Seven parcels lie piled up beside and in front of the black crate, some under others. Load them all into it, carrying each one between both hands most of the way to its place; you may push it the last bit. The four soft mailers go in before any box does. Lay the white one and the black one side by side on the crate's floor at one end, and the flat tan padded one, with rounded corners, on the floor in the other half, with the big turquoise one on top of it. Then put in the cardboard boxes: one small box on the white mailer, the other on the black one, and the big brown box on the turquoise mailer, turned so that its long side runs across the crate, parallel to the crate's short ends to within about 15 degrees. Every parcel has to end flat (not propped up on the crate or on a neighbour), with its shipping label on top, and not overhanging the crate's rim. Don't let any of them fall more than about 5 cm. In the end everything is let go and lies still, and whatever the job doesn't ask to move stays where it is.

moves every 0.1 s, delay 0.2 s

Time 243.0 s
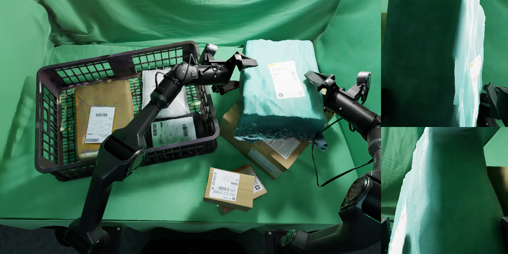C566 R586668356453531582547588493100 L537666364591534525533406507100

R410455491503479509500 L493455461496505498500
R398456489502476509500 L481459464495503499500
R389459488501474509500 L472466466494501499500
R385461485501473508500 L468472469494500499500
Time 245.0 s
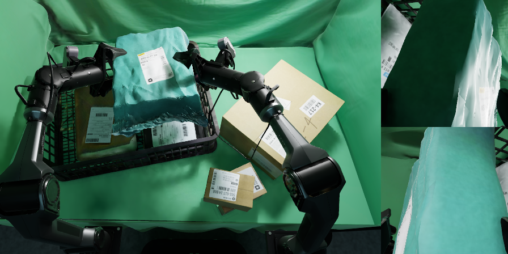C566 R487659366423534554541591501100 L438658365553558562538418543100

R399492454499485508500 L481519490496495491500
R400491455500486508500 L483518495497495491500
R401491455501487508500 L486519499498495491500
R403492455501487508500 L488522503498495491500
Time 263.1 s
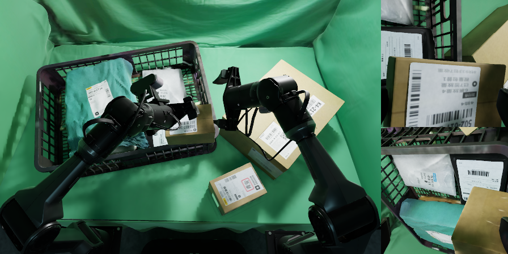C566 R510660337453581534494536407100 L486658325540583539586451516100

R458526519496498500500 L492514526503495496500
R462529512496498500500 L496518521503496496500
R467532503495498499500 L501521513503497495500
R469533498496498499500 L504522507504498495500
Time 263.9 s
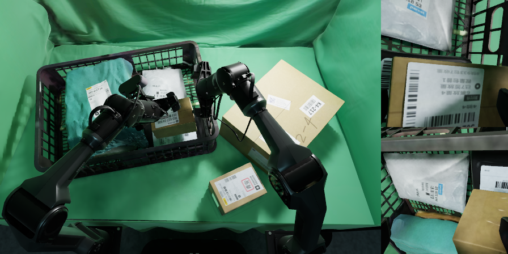C566 R496677351460587530501533406100 L473678336531586541585456528100

R481529494497500501500 L513508505506501495500
R482525493497501502500 L514503506506501495500
R489522495496501501500 L510500505505500496500
R494520497496501500500 L505500504503500497500
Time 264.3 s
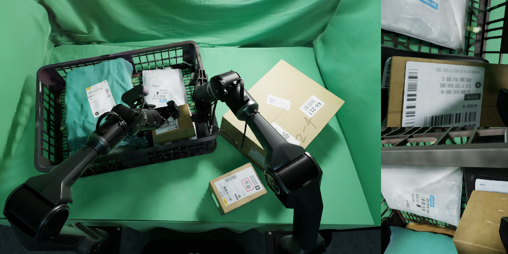C566 R495686351463588530502533405100 L473687336529586541586457529100

R501519500496502499500 L500502503502499499500
R508517503497503498500 L494505502501499501500
R512513504497503499500 L490503500
R514510503497502499500 L487501499
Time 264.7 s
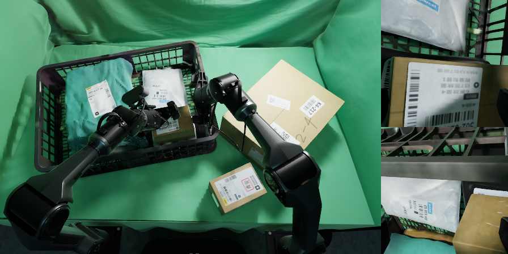C566 R496690351465589529502532405100 L472688336530586542586457528100

R512500502499501500500 L490490499503499498500
R508489500502501501500 L495477499506500497500
R504472498505500503500 L499460499510500494500
R502458498508499505500 L500449499513500493500
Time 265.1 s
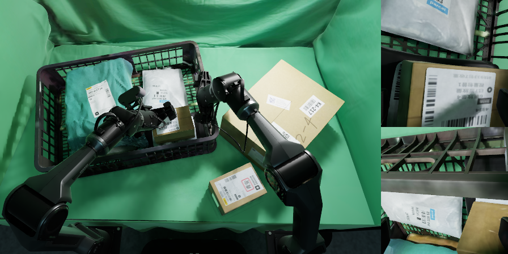C566 R499690352466589530499531405100 L469688336528586542586458529100

R502469499506500504500 L501459499511501494500
R501484500503500502500 L502474499507501496500
R501497501 L502488499503501498500
L503492499502501498500
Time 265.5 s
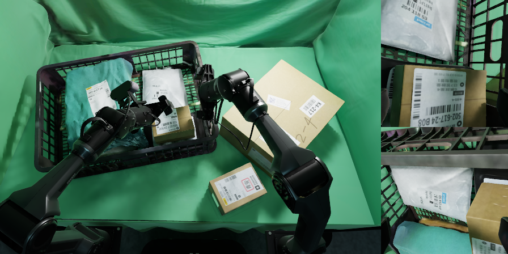C566 R499679352462585536498538408100 L468677336532580551583450525100

L503492499502501498500
L502493499
L502493499
L502493499
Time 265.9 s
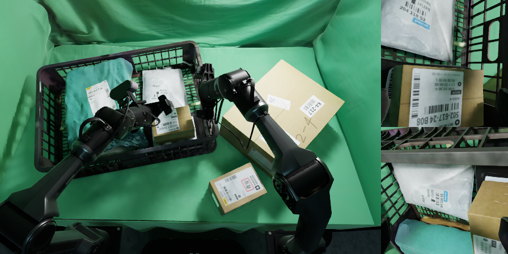C566 R499678352462585537498539408100 L469676336533580551583450525100

L502493500
L502493500
L502493500
L502493499
L502493499
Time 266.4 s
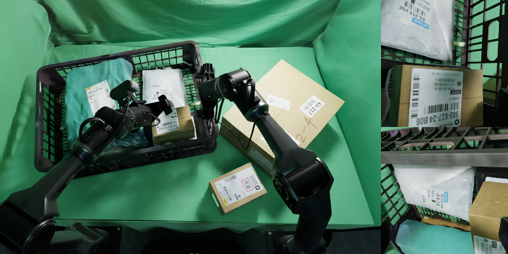C566 R499678352462585537498539408100 L469676336533579551583450524100

L501494500
L501494500
L501494500
L501494500
L501494500
L501494500
L501496500
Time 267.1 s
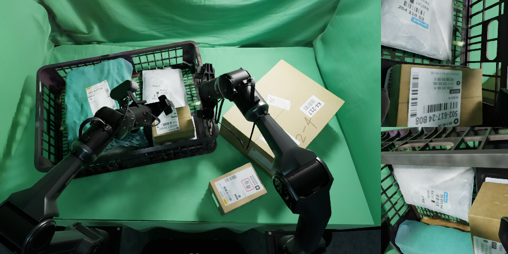C566 R499678352462585537498539408100 L469676336534579551583449524100

L501497500
L501497500
L501497500
R508498492499499500500 L507495495501502498500
R515497484498498500500 L512494490501505498500
R525496471498498501500 L520494482500509497500
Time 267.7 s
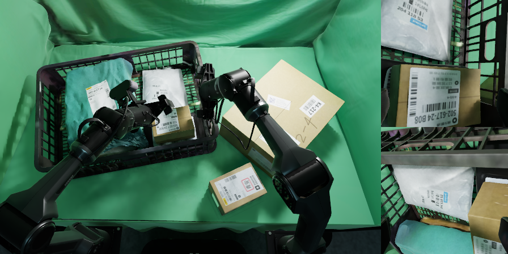C566 R499679352462585536498539408100 L469675336534579552583449524100

R532492463498498502500 L526496476498511497500
R539492454499497502500 L532498469497514496500
R544492447499497503500 L536501463496517496500
R547496441500498503500 L538504459495519496500
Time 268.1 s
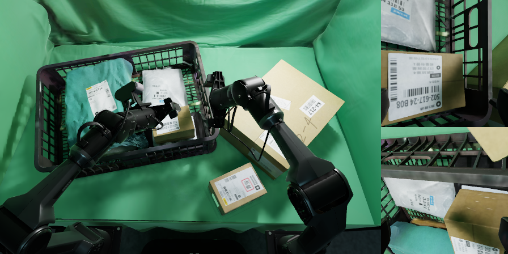C566 R508678342461586532500535406100 L476671331542576549582445515100

R548498438501498503500 L539506456494519496500
R546503436502499503500 L540509456494520496500
R544506435503499503500 L540511457493520497500
R541511433504500503500 L541515458493520497500
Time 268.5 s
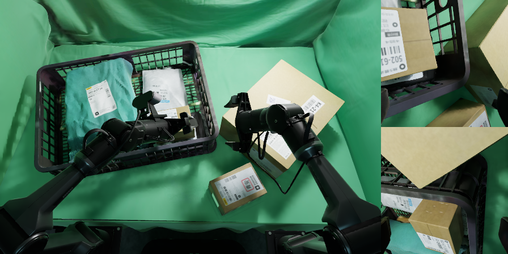C566 R524676322457585530501534406100 L488671319556574537580439501100

R538515432505500503500 L542521459493520498500
R531521432505501503500 L543529462493520499500
R525526434505501503500 L543533465493520499500
R516532442507502503500 L543537473494519499500
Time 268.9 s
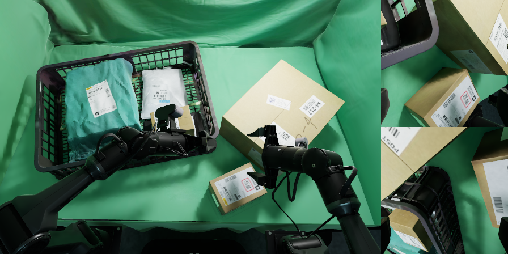C566 R538679300455582536498539408100 L502673306566572519575435487100

R509535450508502503500 L543539479494518499500
R502534464509503503500 L541537489496516499500
R498531475510504503500 L538533497497514499500
R496525487509505504500 L532529501499512498500
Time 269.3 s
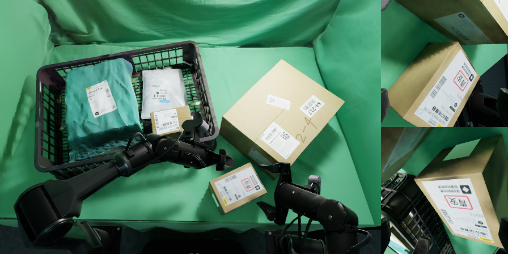C566 R544688281454576546492548413100 L515684297570572500570432476100

R495521494509505504500 L528526501499511498500
R494515497507503503500 L522521499498509499500
R495511499506503503500 L517517498498508499500
R497507500503502502500 L510511496498505500500
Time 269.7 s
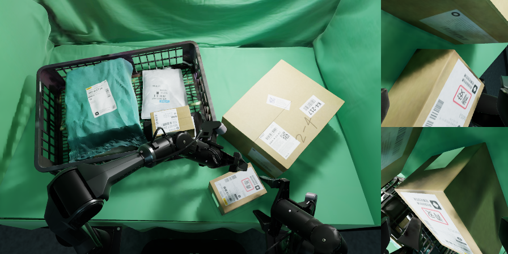C566 R544697277455569557485557419100 L526692299571570492564430469100

R499504501 L505508494498504500500
R500502500 L502506493497503501500
R499502499 L501505493497503501500
R499503499 L501505493497503501500
